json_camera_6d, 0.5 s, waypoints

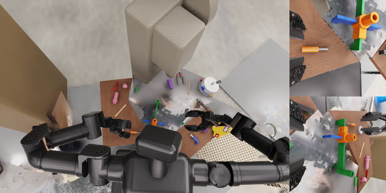R 256 154 1235, -82 8 57, 13 -94 32, 54. L -97 214 1247, 49 32 81, -9 94 -31, 35. Camera 1302, 1 -32 -95
{"right": {"position": [0.256, 0.154, 1.235], "rotation": [-0.559, -0.339, -0.757, 0.133, -0.937, 0.322], "gripper": 0.054}, "left": {"position": [-0.097, 0.214, 1.247], "rotation": [0.867, -0.079, -0.493, -0.092, 0.945, -0.315], "gripper": 0.035}}

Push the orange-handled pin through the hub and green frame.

{"right": {"position": [0.256, 0.154, 1.235], "rotation": [-0.559, -0.339, -0.757, 0.134, -0.938, 0.321], "gripper": 0.055}, "left": {"position": [-0.083, 0.225, 1.269], "rotation": [0.867, -0.085, -0.490, -0.091, 0.941, -0.324], "gripper": 0.034}}
